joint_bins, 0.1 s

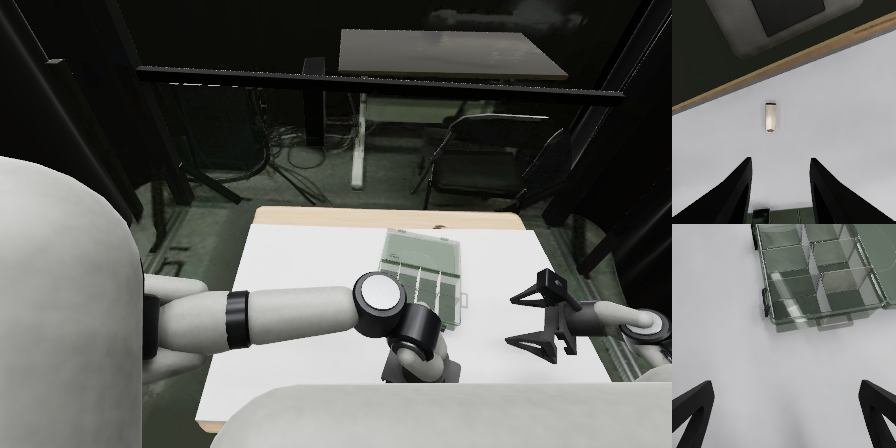R joints 44 59 34 -121 19 3 -65, 367 -290 102, 33 68 -66, 90 -43 0, 90. L joints -29 26 -79 -116 -67 -33 -85, 240 -70 107, 1 0 -100, 42 91 0, 38. Torso joints 616. Base. Camera 63 58 684, 69 -1 -72, -1 -100 1

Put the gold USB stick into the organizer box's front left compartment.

128 128 128 128 128 128 128 253 128 128 128 128 128 128 128 110 128 132 128 128
